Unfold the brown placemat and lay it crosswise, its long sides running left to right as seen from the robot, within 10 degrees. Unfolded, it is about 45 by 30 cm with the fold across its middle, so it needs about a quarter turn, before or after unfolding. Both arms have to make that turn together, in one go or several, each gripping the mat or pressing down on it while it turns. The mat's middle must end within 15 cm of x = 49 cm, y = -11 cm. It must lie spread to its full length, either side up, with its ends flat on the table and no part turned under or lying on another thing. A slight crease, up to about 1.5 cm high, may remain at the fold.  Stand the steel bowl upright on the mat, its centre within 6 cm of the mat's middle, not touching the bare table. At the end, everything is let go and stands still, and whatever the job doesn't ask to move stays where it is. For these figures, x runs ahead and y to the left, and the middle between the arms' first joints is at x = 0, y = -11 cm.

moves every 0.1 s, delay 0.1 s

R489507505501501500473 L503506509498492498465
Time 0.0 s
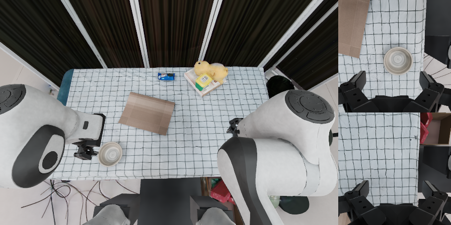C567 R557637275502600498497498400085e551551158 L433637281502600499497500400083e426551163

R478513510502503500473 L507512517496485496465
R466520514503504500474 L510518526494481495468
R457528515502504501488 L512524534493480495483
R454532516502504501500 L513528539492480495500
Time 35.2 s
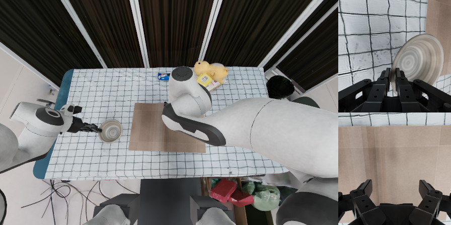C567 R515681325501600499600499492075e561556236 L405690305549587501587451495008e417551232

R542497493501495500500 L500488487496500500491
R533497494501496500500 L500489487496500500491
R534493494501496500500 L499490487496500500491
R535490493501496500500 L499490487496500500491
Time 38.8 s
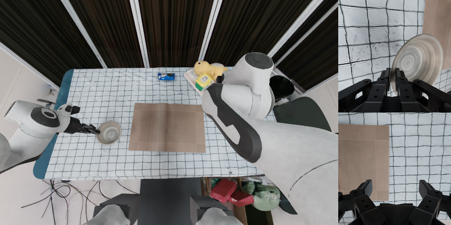C567 R558658318501600500600499496075e549545210 L405687302548588498588452497008e418550228

hold
hold
hold
hold
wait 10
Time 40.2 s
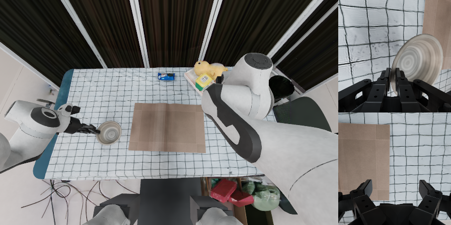C567 R558658318501600500600499496075e549545210 L405687302548588498588452497008e418550228

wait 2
L513499503
L526499505
L540499508
L549498510
L553498510500497500491
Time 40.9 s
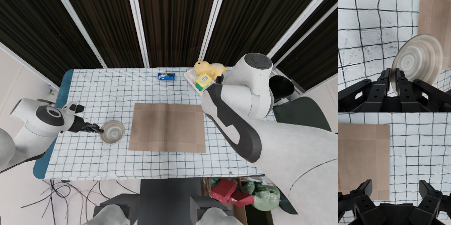C567 R558658318501600500600499496075e549545210 L413687304548587496587451495008e419549228

L554498508500497500491
L552498507501496500491
L550498507501496500491
L549497506501496500491
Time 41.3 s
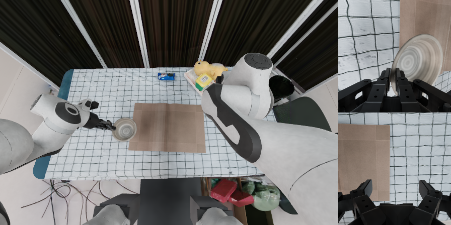C567 R558658318501600500600499496075e549545210 L429687307549587496587451494008e423549229

L549497506500496500491
L549497507500496501491
L550498507500496501491
L550498507501496500491
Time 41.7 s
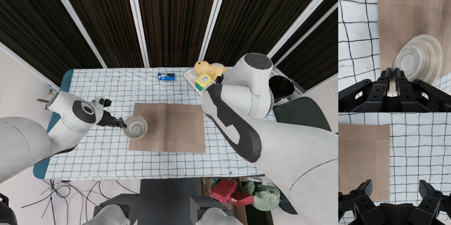C567 R558658318501600500600499496075e549545210 L443687310548587496587452494008e427549229

L550498508501496500491
L548499508500496500491
L548499509500496500491
L548500512500496500491
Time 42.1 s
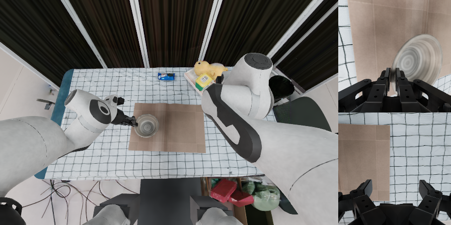C567 R558658318501600500600499496075e549545210 L458686311548588497587452494008e430549229

L549501514500496500491
L550503516500496500491
L551506517499497500491
L546518517499497500491
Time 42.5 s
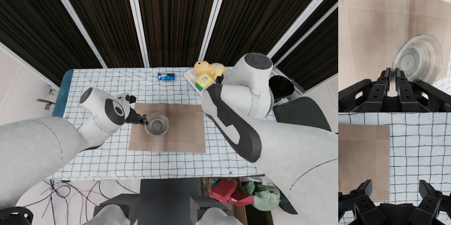C567 R558658318501600500600499496075e549545210 L472684313548588497588452494008e434550230

L539527516499497499491
L531533515499496499491
L524533514499496500492
L516526512499497500492
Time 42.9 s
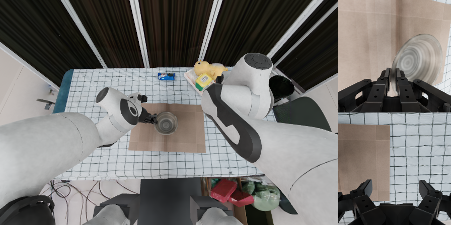C567 R558658318501600500600499496075e549545210 L482691315548588497588452495008e437553236

L511522511
L507519510
L505518509501497499492
L505517508
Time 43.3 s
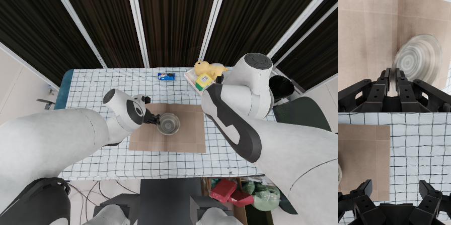C567 R558658318501600500600499496075e549545210 L484695316548588497588452496008e438555240

L505517507
L505517507
L505517507
L504516507
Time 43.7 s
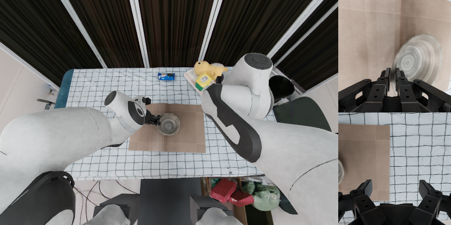C567 R558658318501600500600499496075e549545210 L484698316548588497588452497008e439557242

L504513507
L503511507
L503509507
L503508507
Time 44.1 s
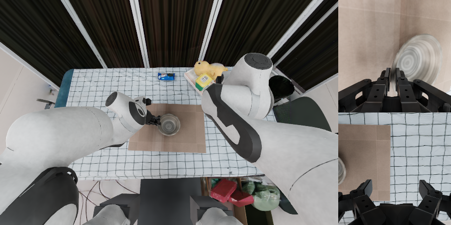C567 R558658318501600500600499496075e549545210 L484699316548588497588452497008e439558243

L503508507
L503508507
L502507506
L502506504
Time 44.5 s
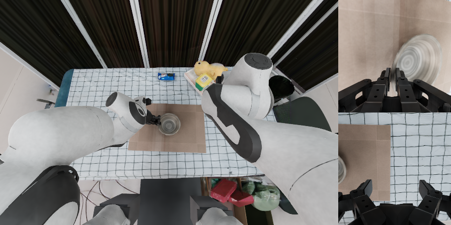C567 R558658318501600500600499496075e549545210 L485700317549587498587451497008e439558244

L501504502
L500503501
L500503500
L499503499500500501532
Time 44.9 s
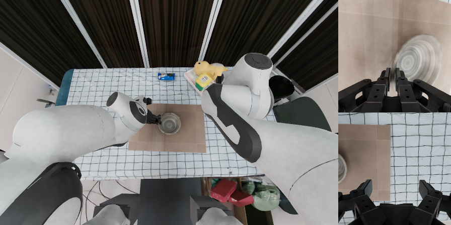C567 R558658318501600500600499496075e549545210 L485700318549587498587451497008e440559245

L499503499500500501532
L499503499500500501532
L500501498499500500519
L500498499499500500508
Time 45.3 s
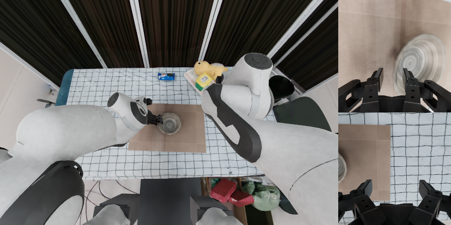C567 R558658318501600500600499496075e549545210 L485702318548588498588452497040e440559246

L500496500
L500495500
L499496499
L499496498
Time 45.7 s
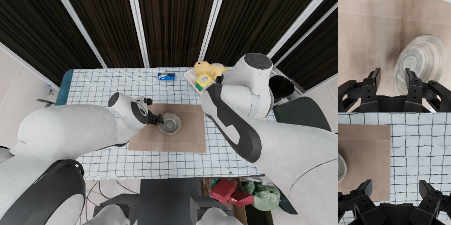C567 R558658318501600500600499496075e549545210 L485702318548588499588452497040e440560246

L499497497
L499497497
L499496497
L493485497
L487474498
